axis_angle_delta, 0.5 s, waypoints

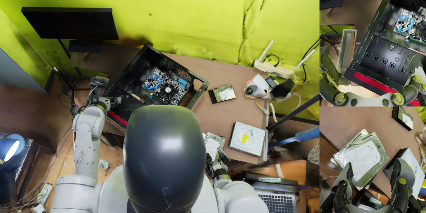R 232 -253 101, 85 11 -51, 41 -73 54, 71. L 457 251 268, 80 -11 -59, -15 -99 -2, 121. Camera 6 -10 1352, 34 2 -94, 4 -100 -1

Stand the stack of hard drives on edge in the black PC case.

right position: -5.4 0.8 -2.7; rotation: -0.62 -0.52 0.58 31.5; gripper: 7.4
